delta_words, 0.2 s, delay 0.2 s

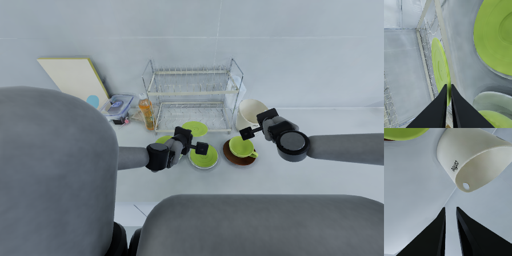R 314 396 400, 38 66 64, -36 -54 77, 15. L -12 457 396, 37 52 77, -20 85 -49, 6. Base. Camera 564, 0 72 70, 100 0 0

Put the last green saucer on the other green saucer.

R right 0 open 1 L right 16 down 18 near 41 cw 6 tipleft 1 close 6 B500500500
